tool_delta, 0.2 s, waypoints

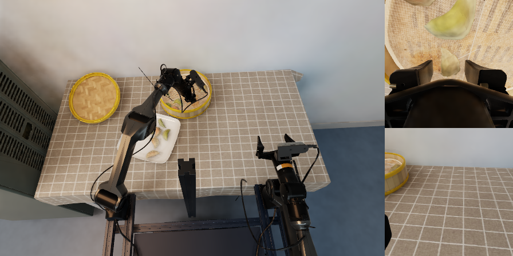R 296 760 365, -5 25 97, 100 -3 6, 100. L -19 885 663, 36 91 18, -47 1 88, 51. Camera 936, -1 88 48, 100 1 0

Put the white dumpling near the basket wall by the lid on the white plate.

R500500500 L500503500498499501499
